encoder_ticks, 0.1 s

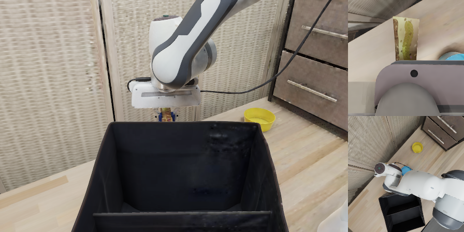R joints 10 18 8 -129 -5 147 92, 516 170 133, 1 0 -100, -44 -90 -1, 26. Camera -70 511 566, 72 -45 -52, -53 -85 0
2163,2252,2136,579,1993,3721,3100,26

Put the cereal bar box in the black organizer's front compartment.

2159,2202,2142,580,2012,3667,3086,24
